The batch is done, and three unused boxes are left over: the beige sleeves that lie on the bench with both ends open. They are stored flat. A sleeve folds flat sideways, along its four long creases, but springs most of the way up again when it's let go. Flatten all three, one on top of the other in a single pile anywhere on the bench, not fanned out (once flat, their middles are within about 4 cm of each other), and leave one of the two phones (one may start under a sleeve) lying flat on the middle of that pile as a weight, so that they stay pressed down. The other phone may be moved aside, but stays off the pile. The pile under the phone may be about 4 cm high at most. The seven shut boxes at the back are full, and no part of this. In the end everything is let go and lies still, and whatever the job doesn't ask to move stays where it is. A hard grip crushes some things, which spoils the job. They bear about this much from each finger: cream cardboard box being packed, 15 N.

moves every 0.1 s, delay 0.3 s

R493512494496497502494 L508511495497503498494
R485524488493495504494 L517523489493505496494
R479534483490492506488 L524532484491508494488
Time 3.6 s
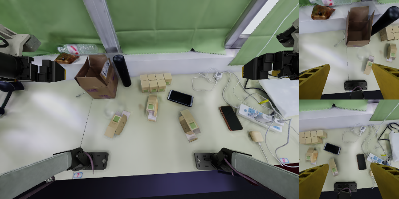C564 R587562306501587549600499500095 L411565306500589545600500499094

R480524486493493505488 L521520487495507495488
R478521486494492506488 L522517488496507494489
R476524485493491507494 L524519488496507494495
R472532481491490508500 L528528484493509493500
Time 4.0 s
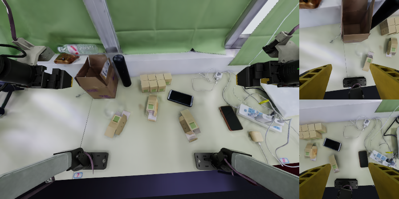C564 R585570303497591541600502503083 L414574303505593536600497495082

R477523485493491507500 L522520487495506494500
R477523486493491507500 L521519488495506493500
R477524486493491508500 L523521488495507493500
R473532481491490509500 L528529484493508492500
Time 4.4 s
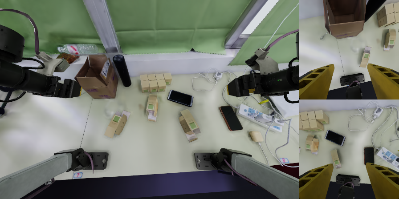C564 R579579298490594531599507509074 L421582299511596527599492488074

R478523485493492507500 L522521488495506493500
R478523486493492507500 L521520489495506492500
R477525486493491508500 L522521489495506492500
R474533481490490509500 L527529485492508491500
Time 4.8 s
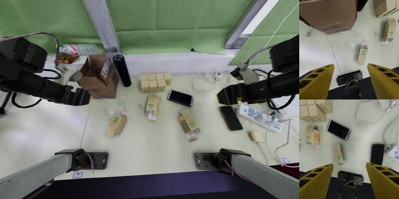C564 R574588294483596521598514515074 L427591294518597518597485482074

R478524485492492508500 L522521488494506493500
R478523486493492508500 L521521489494506493500
R478527486492492509500 L522526489492506492500
R476534482489491509500 L524532486490507491500
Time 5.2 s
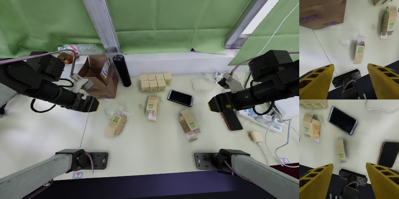C564 R569598290477597512596520521074 L433599291524597509595479477074

R480527485490492508500 L520526488491506492500
R481521488492493508500 L518520491494505493500
R483517490494494508500 L517516493495505494500
R483517488493494507500 L516516491494505494500
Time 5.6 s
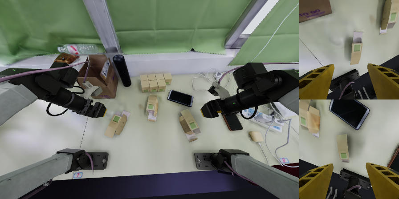C564 R564608286471596501593527525074 L438609286530595498592471473074

R485515488493494507500 L514515491494504494500
R486512489494495506500 L512512491495503495500
R488510490494496506500 L511509492496503495500
R489508489494496505500 L510508492495503495500
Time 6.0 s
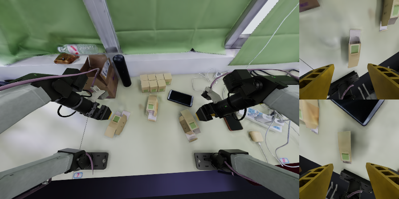C564 R561613285468595496591532528074 L442614286533594494590467471074

R489508489494496505500 L509508492495503496500
R489507488494496505500 L509508491495503496500
R489508488494496505500 L510508491495504496500
R491505489494497505500 L508505492496503496500
